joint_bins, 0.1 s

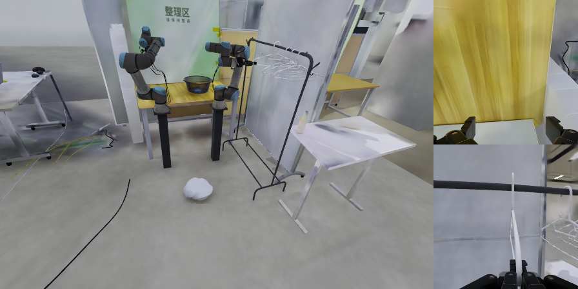R joints 224 -114 105 9 -34 0, -301 -504 1241, -21 -98 1, -98 21 0, 6. L joints 71 -126 111 -102 -83 -17, 375 355 1147, 47 -2 -88, 1 100 -2, 87. Camera -1921 381 1577, 78 -28 -55, -30 -95 6

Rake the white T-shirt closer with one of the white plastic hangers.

128 128 129 127 128 128 0 128 128 128 128 128 128 253
